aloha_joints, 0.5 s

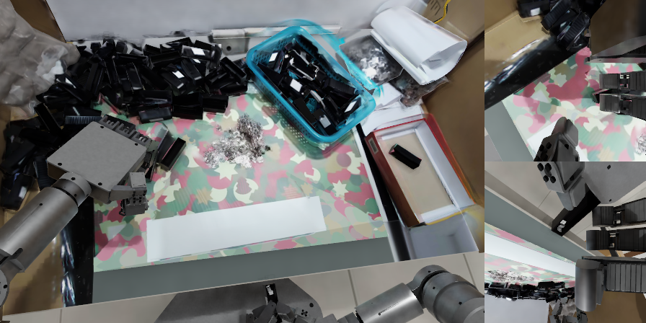R joints -102 85 -146 113 55 -63 61, 199 -29 12, 61 19 -77, 9 -98 -17, 17, tips -60 -76 128, -63 -103 127, -35 -108 116, -6 -90 64. L joints -88 -99 -102 117 -36 -64 -127, 455 217 87, -35 3 -93, 93 -2 -36, 45, tips -58 84 128, -65 137 125, -42 160 129, -11 105 34. Camera 276 105 655, 34 -17 -92, -12 -98 13
[-1.528, -1.727, -1.788, 2.035, -0.626, -1.123, -2.220, 0.35, -0.058, 0.084, 0.128, -0.065, 0.137, 0.125, -0.042, 0.160, 0.129, -0.011, 0.105, 0.034, -1.782, 1.490, -2.552, 1.979, 0.954, -1.100, 1.063, 0.14, -0.060, -0.076, 0.128, -0.063, -0.103, 0.127, -0.035, -0.108, 0.116, -0.006, -0.090, 0.064]

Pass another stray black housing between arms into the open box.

[-1.354, -1.551, -1.454, 1.769, -1.057, -0.150, -1.839, 0.42, -0.059, 0.081, 0.130, -0.066, 0.139, 0.126, -0.043, 0.164, 0.129, -0.011, 0.105, 0.033, -1.755, 1.477, -2.519, 2.177, 0.914, -1.191, 1.253, 0.13, -0.059, -0.076, 0.128, -0.063, -0.102, 0.126, -0.035, -0.107, 0.115, -0.006, -0.090, 0.064]
